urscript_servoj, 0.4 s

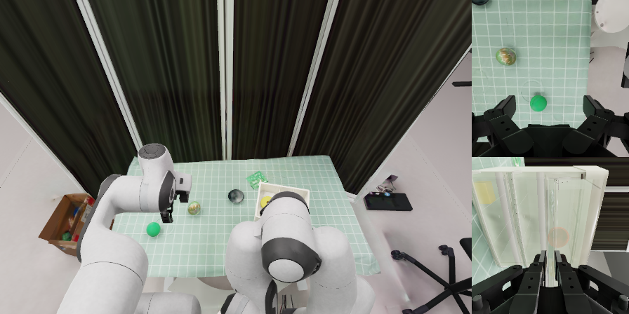R joints 38 28 42 -161 -71 74 52, 235 -124 140, 86 -51 -1, 1 0 100, 10. L joints 1 -41 0 -153 1 113 45, 335 256 318, 2 2 -100, -100 -1 -2, 85. Camera -112 49 1133, 65 -3 -76, -1 -100 2
servoj([0.6610, 0.4829, 0.7356, -2.8013, -1.2458, 1.2875, 0.9071]) # right
rq_move(224) # right
servoj([0.0141, -0.7221, -0.0046, -2.6770, 0.0134, 1.9805, 0.7831]) # left
rq_move(0) # left

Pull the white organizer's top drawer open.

servoj([0.7206, 0.5298, 0.7657, -2.7707, -1.1485, 1.2508, 0.9571]) # right
rq_move(255) # right
